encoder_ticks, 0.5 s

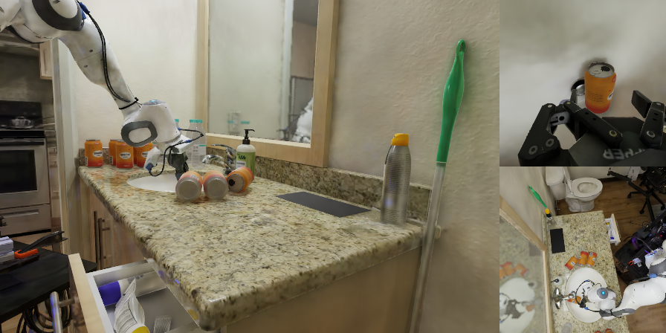R joints 1 44 -12 -109 49 176 5, 675 -195 -46, 40 -12 -91, 81 51 29, 80. Camera -294 -838 211, 92 38 -15, 38 -92 3
2055,2549,1913,807,2605,4048,2105,80

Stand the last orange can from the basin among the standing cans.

2081,2558,1887,817,2606,4056,2092,81
